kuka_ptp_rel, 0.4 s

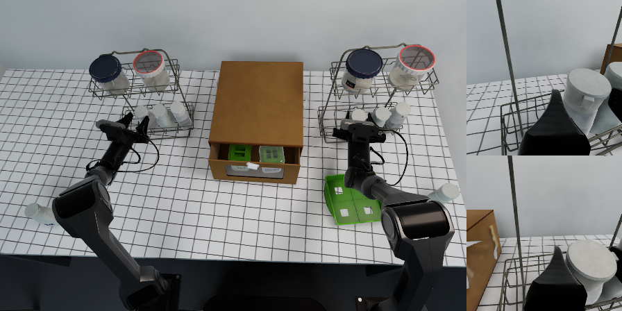R joints 13 115 -57 23 -50 -11, 534 -254 150, 99 -10 -11, -10 -99 0, 53. L joints 29 121 -62 52 -60 -29, 502 444 146, 98 -19 -11, -19 -98 0, 53. Camera 1 7 915, 44 12 -89, 10 -99 -9

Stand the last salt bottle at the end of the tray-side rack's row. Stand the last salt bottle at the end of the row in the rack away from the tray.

R: PTP_REL {A1 2.34, A2 -13.54, A3 18.03, A4 12.84, A5 -3.20, A6 -3.96}
R: GRIP(54.0)
L: PTP_REL {A1 8.42, A2 -12.28, A3 15.62, A4 -1.40, A5 1.57, A6 3.05}
L: GRIP(53.8)
